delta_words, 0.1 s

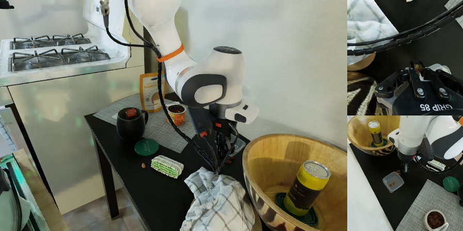R 180 461 500, 12 99 2, -11 -1 99, 20. Camera 502, 2 54 84, 100 -5 0

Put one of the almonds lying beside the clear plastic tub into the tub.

R left 5 up 26 away 10 tipaway 1 cw 12 tipleft 2 close 20
